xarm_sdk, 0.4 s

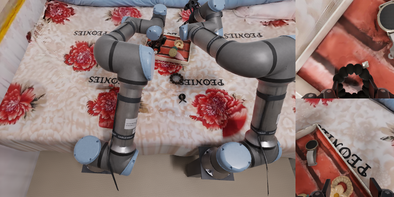R 818 -149 171, 47 34 -81, 68 -73 9, 63. L 734 29 38, 4 3 -100, 49 -87 -1, 48. Camera -124 43 932, 46 2 -89, 5 -100 0
right.set_servo_cartesian([818.0, -148.7, 170.8, 173.9, -35.0, 46.2])
right.set_gripper_position(614)
left.set_servo_cartesian([733.7, 28.7, 37.9, -179.6, -2.7, 29.4])
left.set_gripper_position(462)

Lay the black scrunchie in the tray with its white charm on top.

right.set_servo_cartesian([818.3, -148.4, 170.9, 173.9, -34.9, 46.3])
right.set_gripper_position(616)
left.set_servo_cartesian([734.7, 28.7, 34.6, -179.7, -2.7, 29.3])
left.set_gripper_position(320)
